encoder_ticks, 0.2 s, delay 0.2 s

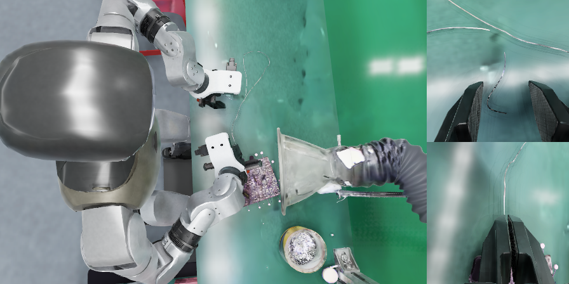R joints -17 -23 36 -30 -36 29 64, 204 18 27, 20 66 -73, 90 16 40, 1. L joints 1 58 -18 -46 -95 46 61, 188 144 12, 51 -7 -86, -14 -99 0, 39. Camera 147 -83 741, 1 16 -99, 100 -5 0
1855,1785,2462,1706,1638,2380,2777,1,2063,2711,1844,1527,968,2568,2743,39

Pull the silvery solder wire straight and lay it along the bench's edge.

1855,1785,2462,1706,1638,2380,2777,0,2068,2702,1838,1530,983,2569,2739,17
